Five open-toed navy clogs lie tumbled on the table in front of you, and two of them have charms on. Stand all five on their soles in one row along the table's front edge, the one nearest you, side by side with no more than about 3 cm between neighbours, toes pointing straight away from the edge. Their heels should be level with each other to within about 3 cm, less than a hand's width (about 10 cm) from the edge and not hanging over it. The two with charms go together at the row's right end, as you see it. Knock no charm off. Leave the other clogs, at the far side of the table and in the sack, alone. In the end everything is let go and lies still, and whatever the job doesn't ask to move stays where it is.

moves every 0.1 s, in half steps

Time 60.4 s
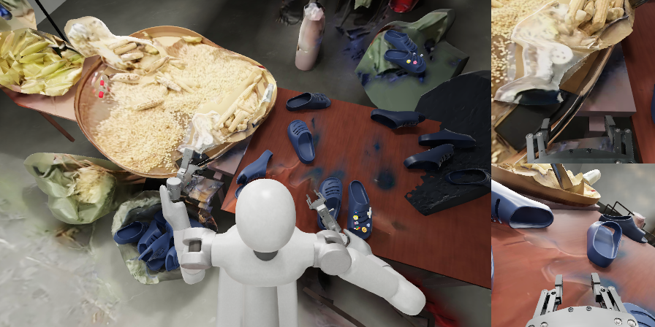C562 R573819373458514590580459544037e623754261 L431800407524558578595500470071e432794286

R426486560503452483500
R430488560503452481500
R433488561505454481500
R435496561505454483500
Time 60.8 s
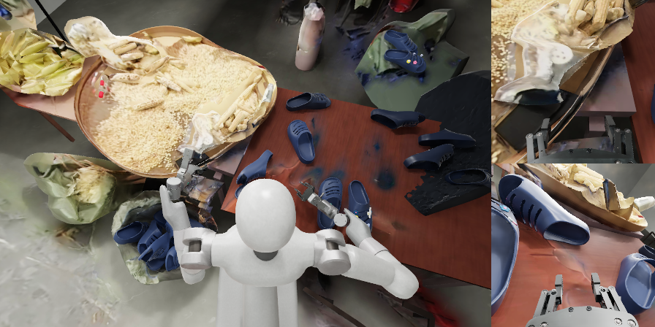C562 R560818382434520573557451566037e624758273 L431800407524558578595500470071e432794286

R435502561505454483500
R437510563505454483500
R437518565506454485500
R435530565504454485500
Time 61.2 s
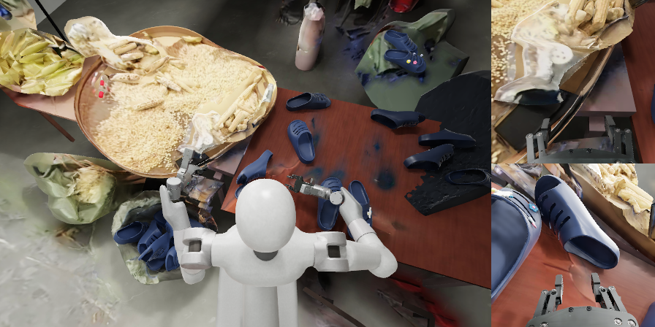C562 R545824393415530543521445581037e616770294 L431800407524558578595500470071e432794286

R431536563502454486500
R432536557502462490500
R435536551503468491500
R444536533501478494500
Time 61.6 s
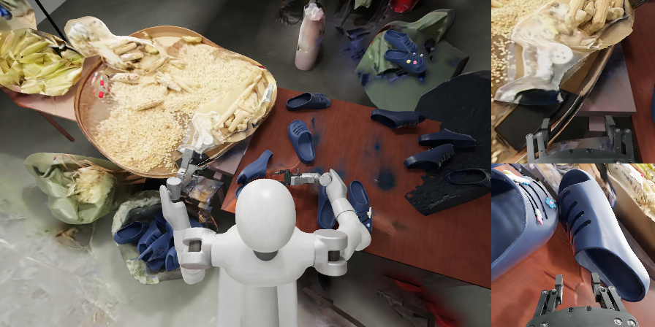C562 R532833402409537519495444582037e601776317 L431800407524558578595500470071e432794286

R450526528501486496500
R474514512502492498500
R489500506
hold
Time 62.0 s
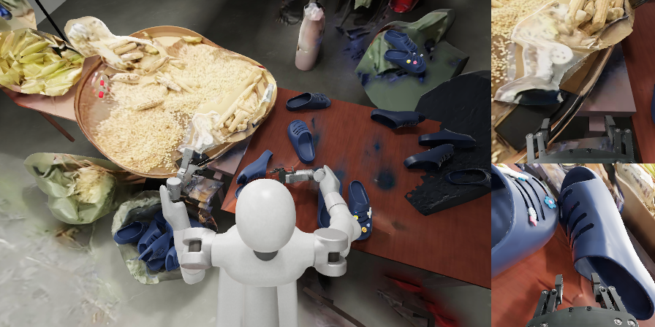C562 R527836404409538515490443582037e594776324 L431800407524558578595500470071e432794286

hold
hold
R476510504
R453520507500498498500
R438522508
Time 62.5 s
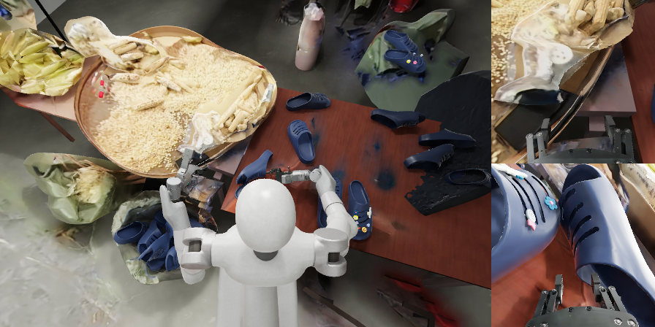C562 R521838405409538514489443582037e590777326 L431800407524558578595500470071e432794286

R445520511
R457516507
R462512506
R480506503500500500462
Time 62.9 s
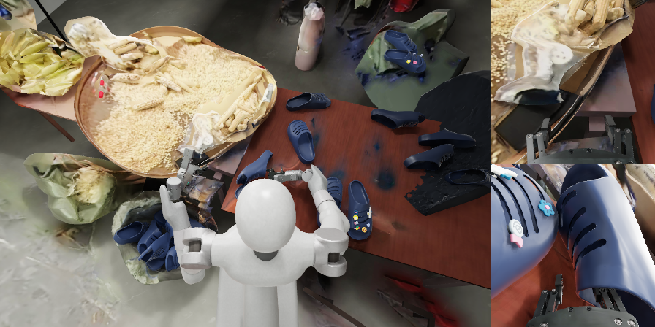C562 R513842406409539514489443582031e584777329 L431800407524558578595500470071e432794286

R492500501500500502462
R500500500500500500475
R500500500500500500495
R498498502500500500495
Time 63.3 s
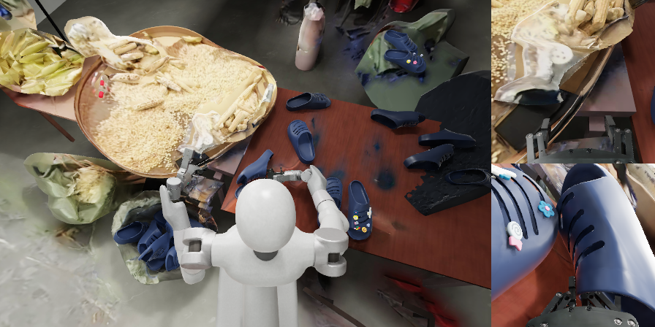C562 R513842406409539514489444582006e583777329 L431800407524558578595500470071e432794286

R500498502500500500495
R498470502
R498440502
R506418497495508507495
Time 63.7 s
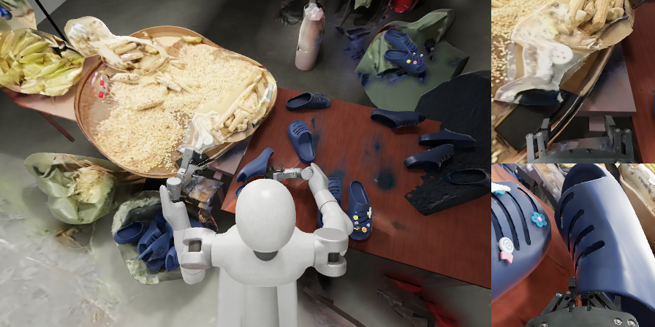C562 R513835407409539515490445583006e588777326 L431800407524558578595500470071e432794286

R513412494488514512495
R511448492491508507495
R503482495
R498496498
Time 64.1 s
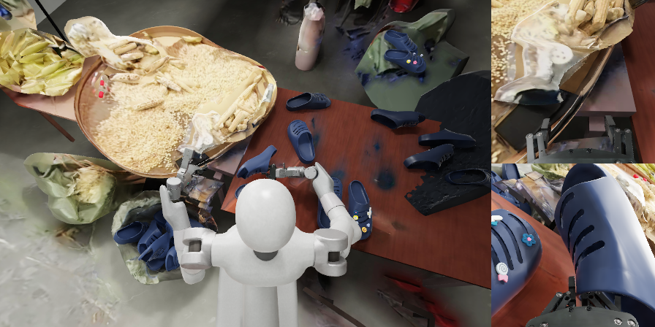C562 R514826406408536517496449586006e595777321 L431800407524558578595500470071e432794286

hold
R500496502
hold
R500496502
R500496502
R500496502
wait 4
R511488494487514510495
R524476488476526518495
R535476480469530521495
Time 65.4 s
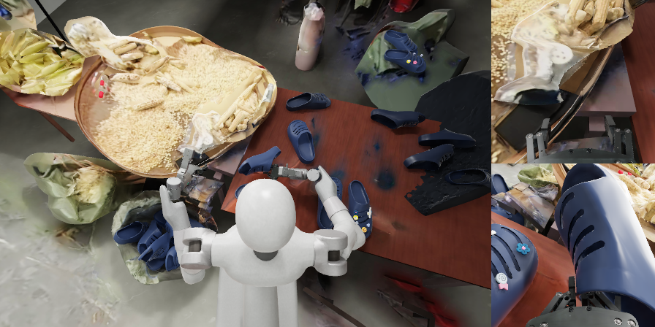C562 R517822405408530525511459591006e599778315 L431800407524558578595500470071e432794286

R533474479465532524495
R535472480465532524495
R535474478465530524495
R535474478463532522495
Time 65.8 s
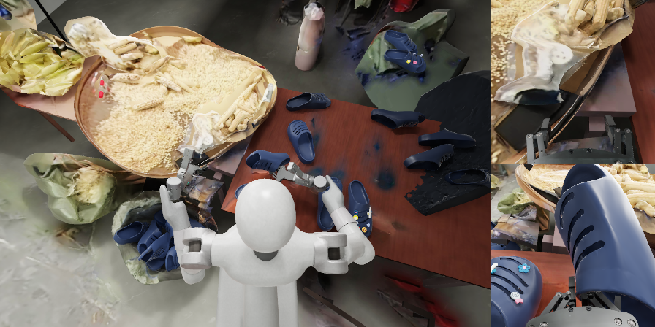C562 R525815403411522540539488591006e605779302 L431800407524558578595500470071e432794286

R535476478463532522495
R535476478465530522495
R533480481463530522495
R533480481463530520495
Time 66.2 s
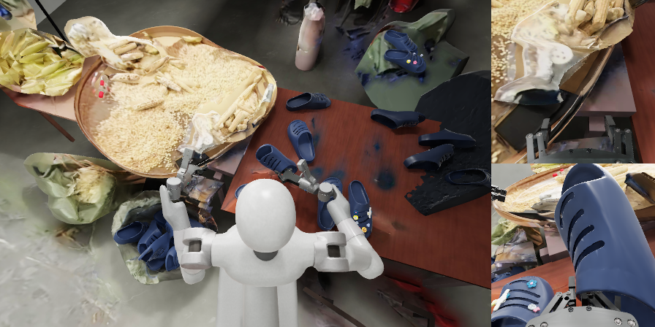C562 R531810400418520553556515581006e610777290 L431800407524558578595500470071e432794286

R533482479463530520495
R535484478463532520495
R533488479463532520495
R533490479460530518495
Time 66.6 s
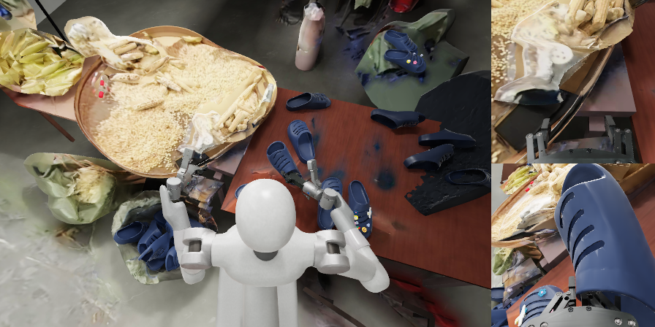C562 R540807397430526567569548554006e611776278 L431800407524558578595500470071e432794286

R533492481460530518495
R533496481462530518495e472514450
R533502481462530518495e462520451
R535504480463530520495
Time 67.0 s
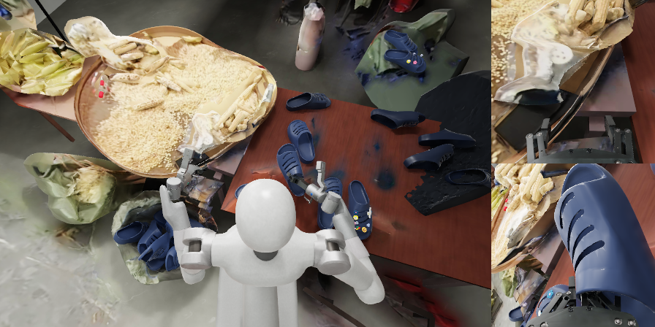C562 R546806394441536572570567525006e608777269 L431800407524558578595500470071e432794286

R535506480462530518495
R535512478460532518495
R535512478462530518495
R536514474462530516495
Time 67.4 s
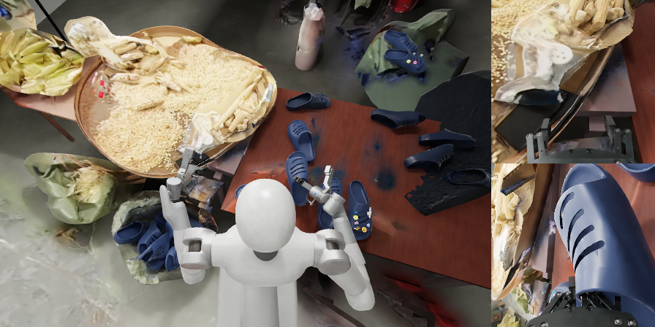C562 R555809390453552571560578483006e600781264 L431800407524558578595500470071e432794286

R538516474462530516495
R536518472462530516495
R538522470462530514495
R530530473469524511495
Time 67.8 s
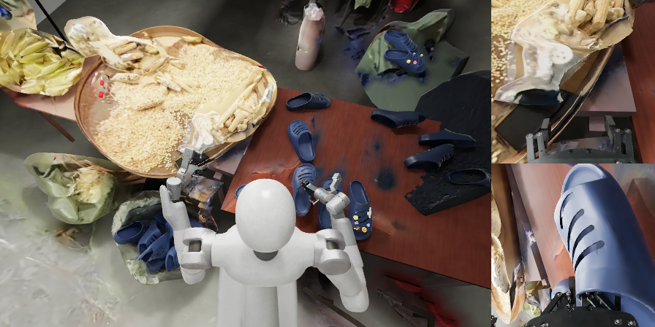C562 R563814384461566564544574450006e597783262 L431800407524558578595500470071e432794286

R523536478475520510495
R514542484485512506495e481510497
R505544493492504503495e481510497
R501540496
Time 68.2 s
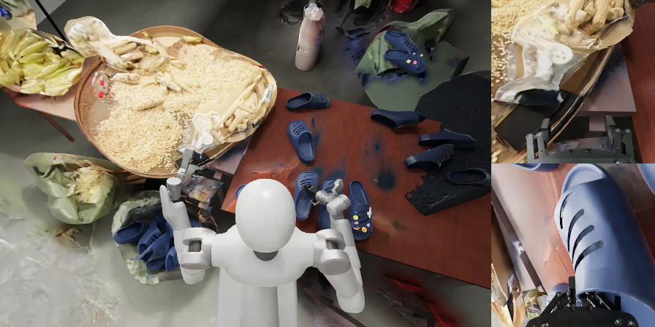C562 R566822381463571560537571440006e594784262 L431800407524558578595500470071e432794286

R499532496
R499524496
R501524494
R501520496
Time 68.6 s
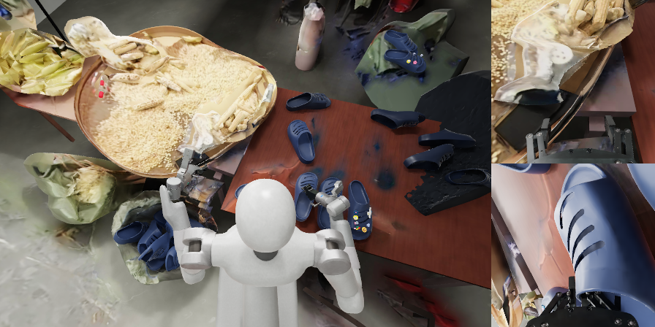C562 R567826381463571560537571440006e594784261 L431800407524558578595500470071e432794286

R501518494
R499510496498500500533
R497506496498500500533
R495504497500500500526
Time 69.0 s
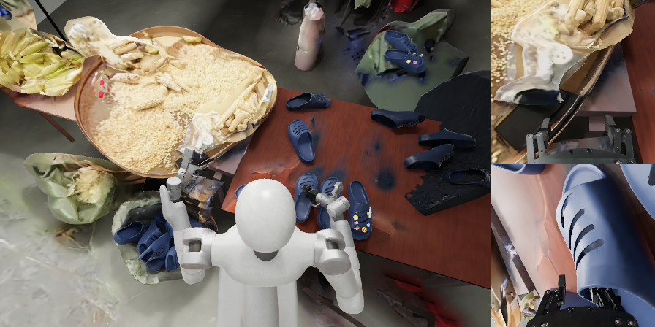C562 R568828381463571560537570439030e593784261 L431800407524558578595500470071e432794286

R496502499500498500508
R495502497
R497504496
R497504496
R498504498
R498502498
R498502498
R497502496
R497502496
R496504499
R496504499
R497502496
R497502496
R497502496
R497504496
R497504496
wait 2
R507482481
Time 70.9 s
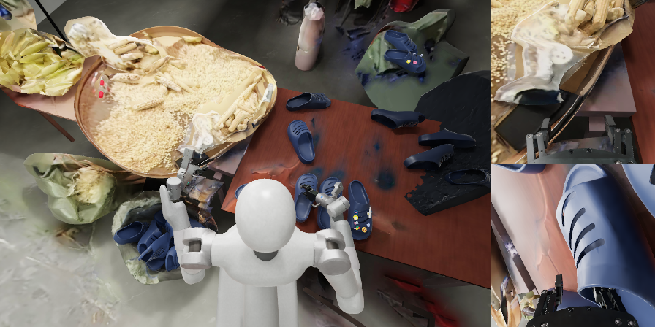C562 R567828381462571560537571440037e593784261 L431800407524558578595500470071e432794286

R514460461
R533444452498492490500
R545440450497482480500
R561462486497472468500
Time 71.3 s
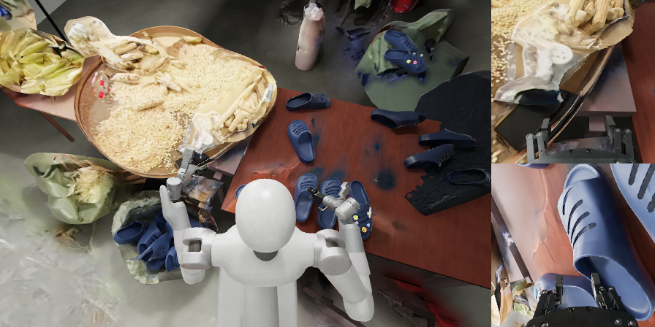C562 R574817372463575555549566442037e601777257 L431800407524558578595500470071e432794286

R568490520494466462500
R572506545492464461500
R573514553492464461500
R579516550492464461500
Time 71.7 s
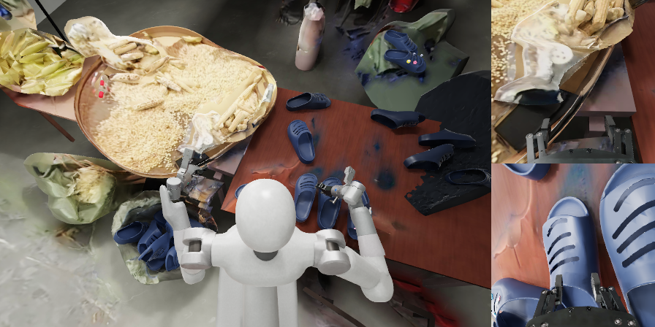C562 R586819378472586543575548454037e615771270 L431800407524558578595500470071e432794286

R586516543490466463500e562436583
R583510527491472469500e554432560
R587506511491476471500
R579504498494478477500
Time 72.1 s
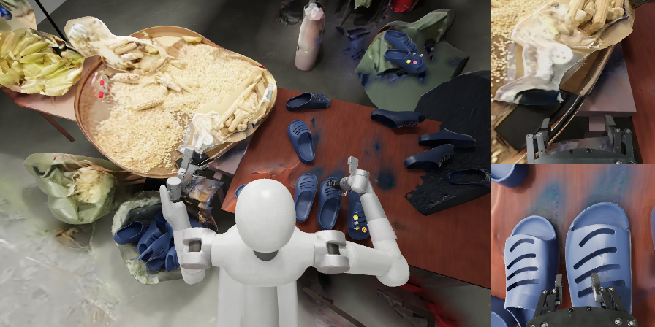C562 R605822383486594531593523472037e625758283 L431800407524558578595500470071e432794286

R578502494495480479500e526450510
R577502488493484481500e529440506
R582502479493484479500
R577502476493484483500
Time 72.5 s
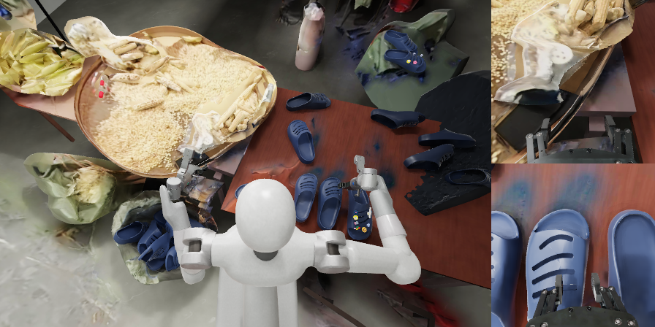C562 R620822380495596526598509484037e629749284 L431800407524558578595500470071e432794286

R577502474492486485500e520442501
R579498473489486483500e524426508
R586498470487486480500
R580492469481486483500
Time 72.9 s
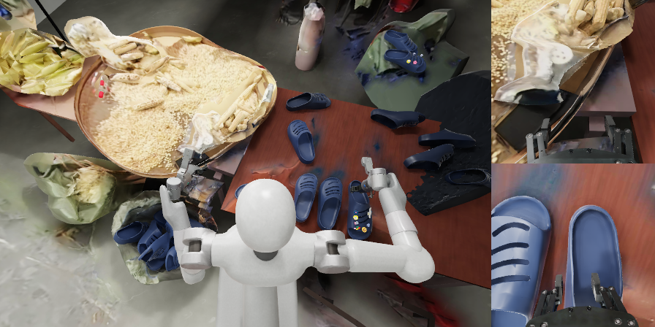C562 R636822374504598518600497495037e633738285 L431800407524558578595500470071e432794286

R580486467479488483500e511432529
R574484470477490483500
R562490472482492487500
R540490484483496493500
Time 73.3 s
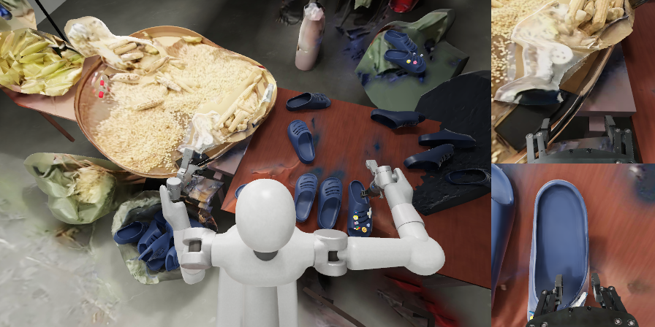C562 R648822367512599505599488504037e634728290 L431800407524558578595500470071e432794286

R522486499489502496500e499474520
R506486509494502499500e499484516
R506486511
R506486511
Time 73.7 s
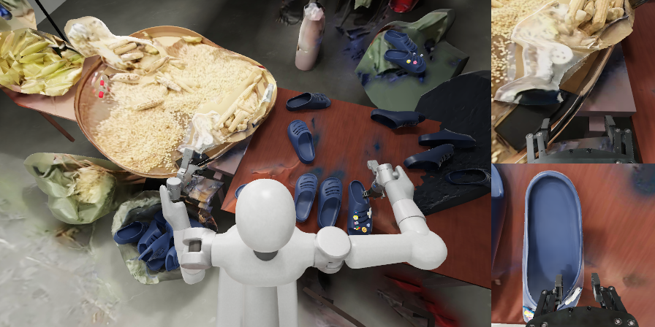C562 R649821367512599501599488503037e634725293 L431800407524558578595500470071e432794286

R504488512e501504494
R501494506e500510488
Re502512488
Re502512488
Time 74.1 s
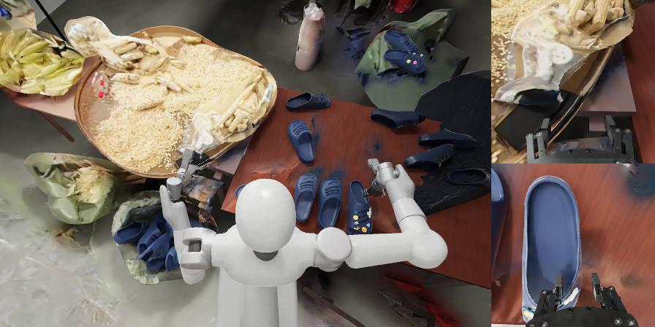C562 R649820368513599501599487503037e634724294 L431800407524558578595500470071e432794286

Re502512488
R508524499
R514550496498500498500
R513560492
R509558493
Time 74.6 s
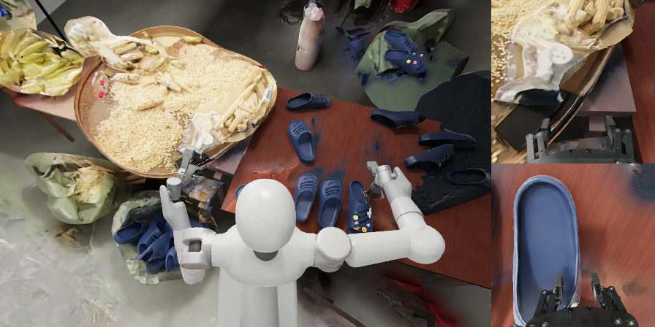C562 R652828368514599501599486503037e633725297 L431800407524558578595500470071e432794286

R507548495
R505540493
R502522498498500500462
R499508496498500500462
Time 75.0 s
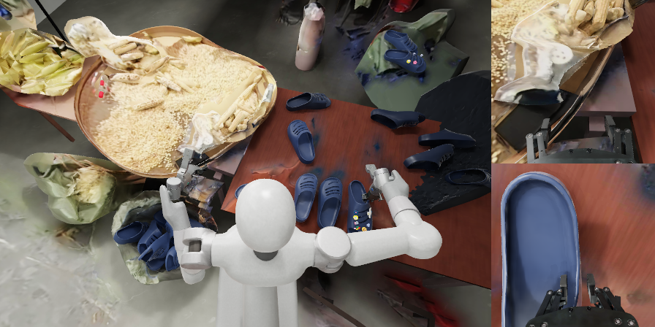C562 R653834368514599500599486503017e633727300 L431800407524558578595500470071e432794286

R500502498498500500475
R498502498498500500493
R498502498500500500495
R498502498500500500495
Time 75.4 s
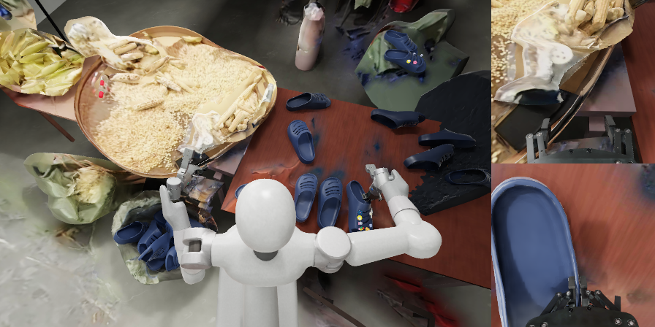C562 R653834367514599500599486503006e633727300 L431800407524558578595500470071e432794286

R498502498500500500495
R500474498
R500446498
R503432508510488498495
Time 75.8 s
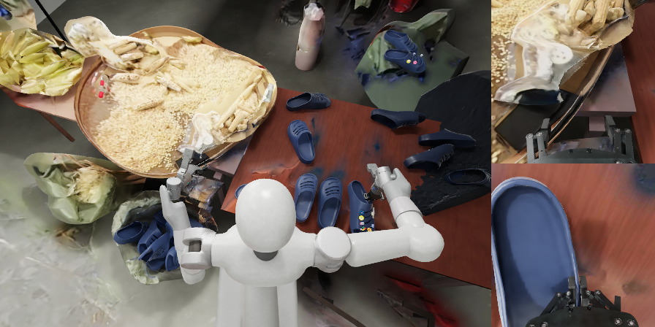C562 R653828366515599500599485505006e633725298 L431800407524558578595500470071e432794286

R504434512515476494495
R501462506510486496495
R495486507504496501495
R497496505
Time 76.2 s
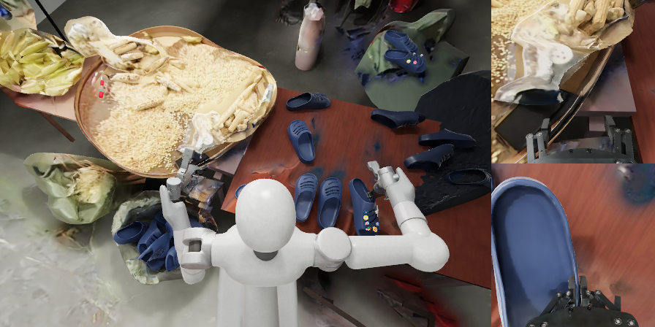C562 R653822367516599505598483512006e634724291 L431800407524558578595500470071e432794286

R501496504
R501496504
R501498504
R501498504
R501498504
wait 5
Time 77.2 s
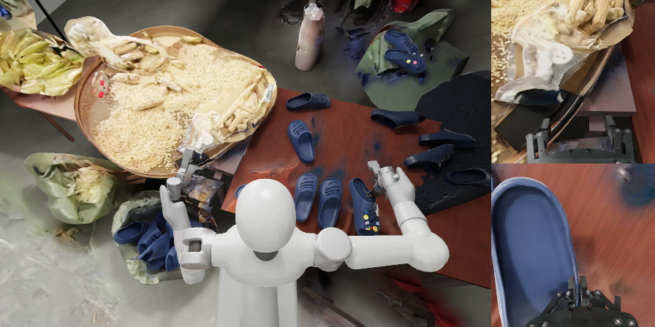C562 R653822367516599506598483512006e634724291 L431800407524558578595500470071e432794286

hold
R504500501507486493495
R509502503514470486495
R505504495516462483495
R505504491515460481495
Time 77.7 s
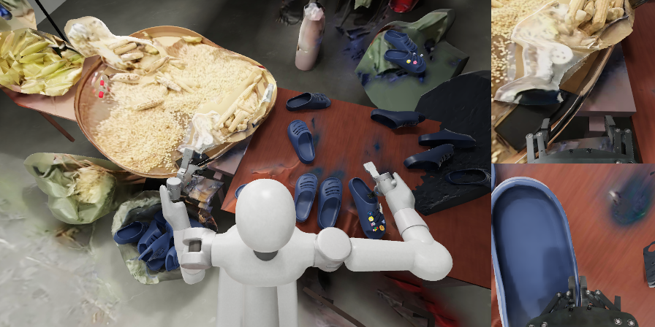C562 R656821370524595521590470531006e634723284 L431800407524558578595500470071e432794286

R504502489515458481495
R504500487515456481495
R504498485513456482495
R503498483511456482495
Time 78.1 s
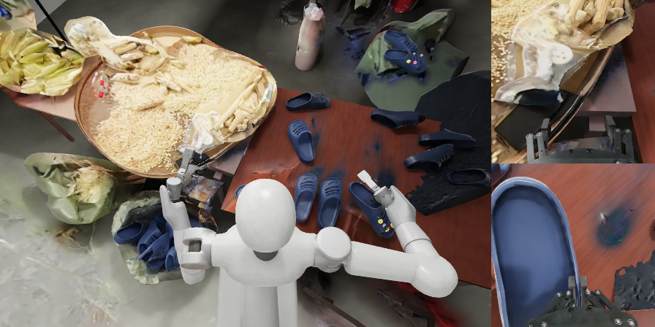C562 R657819369527587542570452553006e633721273 L431800407524558578595500470071e432794286

R501498484511454482495
R503498481509454482495
R503498479509456482495
R503496479509456482495e493472481
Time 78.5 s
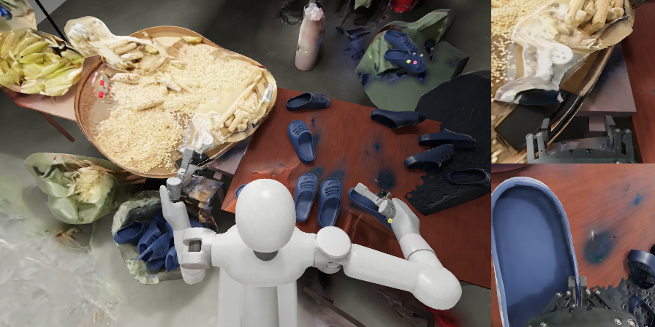C562 R657818368521579558541439568006e631718265 L431800407524558578595500470071e432794286

R504498477505454483495e494472487
R506498477503452483495
R506496477504454485495
R506496475504454485495
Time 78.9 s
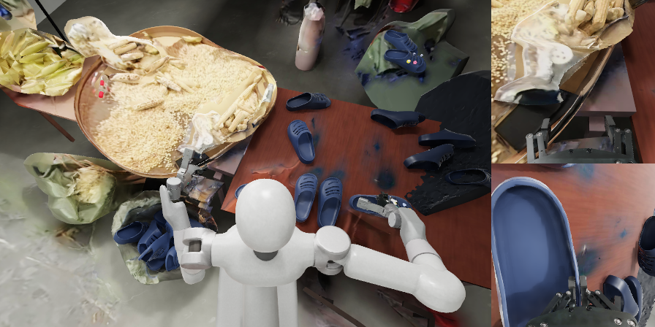C562 R657816365507574567507433574006e630714264 L431800407524558578595500470071e432794286

R506496473502452486495
R506498471500452488495
R504498471498454488495
R502496475498452488495e505492521
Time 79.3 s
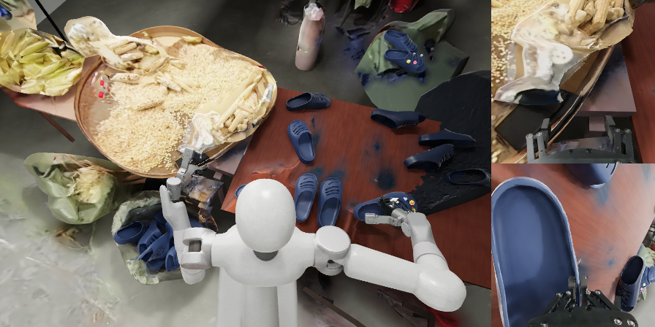C562 R657816360492574566478434572006e630714264 L431800407524558578595500470071e432794286

R503494477496452488495e506494527
R504500473492452489495
R502500473490452489495
R501500478490452489495
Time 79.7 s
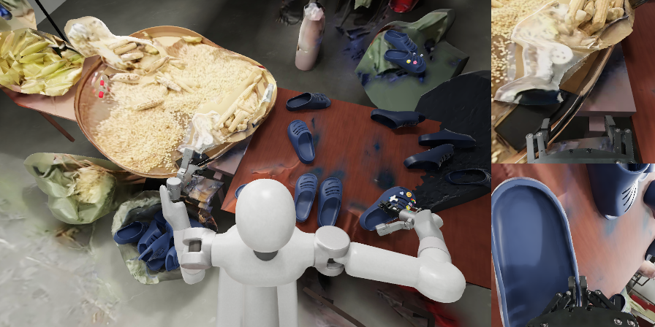C562 R656815353473580554444441559006e632714270 L431800407524558578595500470071e432794286

R501500478490452489495
R501502478488454490495
R501506480484454490495
R497510482483454493495
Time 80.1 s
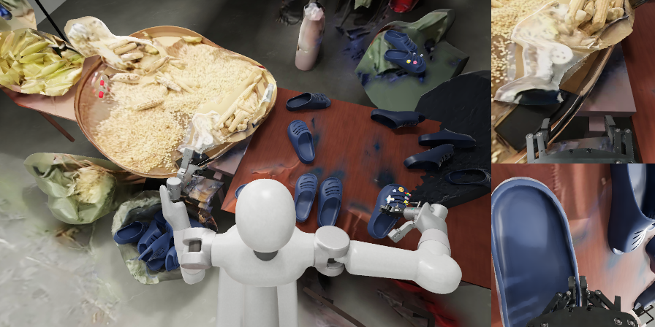C562 R656817348464587533422452540006e634718276 L431800407524558578595500470071e432794286

R498514486485458492495
R498520486485462492495
R498530488485468494495
R497538494485472496495
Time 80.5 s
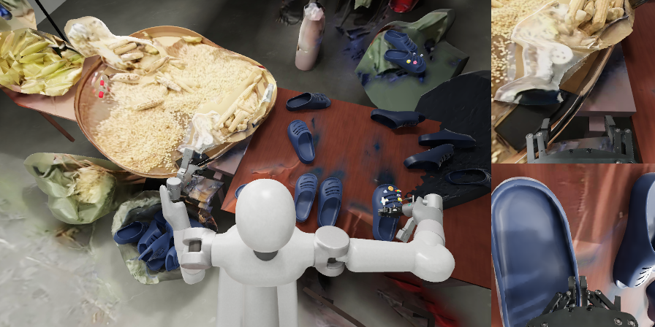C562 R656822344463592512411461523006e634723284 L431800407524558578595500470071e432794286

R498540498490484500495
R496540503496494501495
R499536496
R499532494
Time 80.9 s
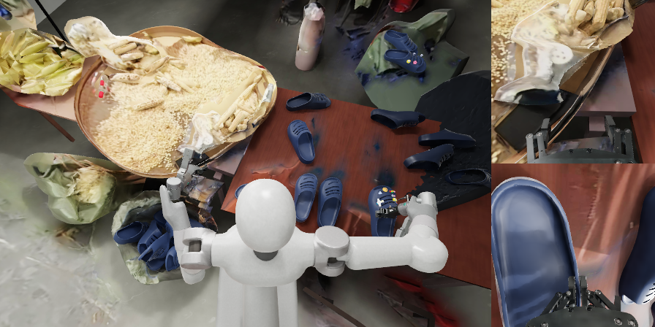C562 R656829345462592507410462519006e634727290 L431800407524558578595500470071e432794286

R499526496
R499522496
R499518496
R499516496
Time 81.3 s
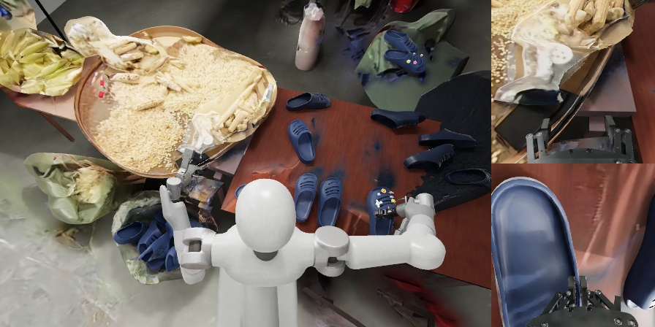C562 R656832345462592507410462519006e634729292 L431800407524558578595500470071e432794286

R499510496498498500533
R499506496498498500533
R500502498500500502526
R500502498500500502507
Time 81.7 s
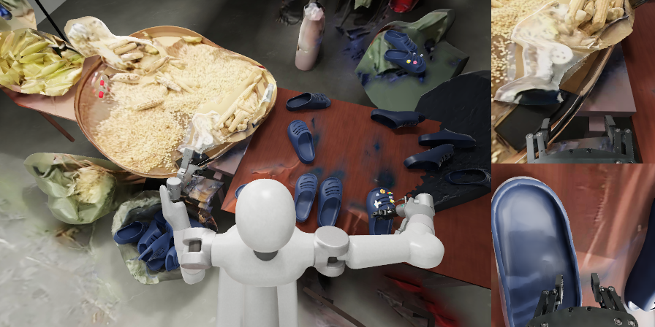C562 R656833345462592507410461519037e634729293 L431800407524558578595500470071e432794286

R499502496
R497502496
R497502496
R497502496
R497502496
R497502496
R497502496
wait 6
R510476496
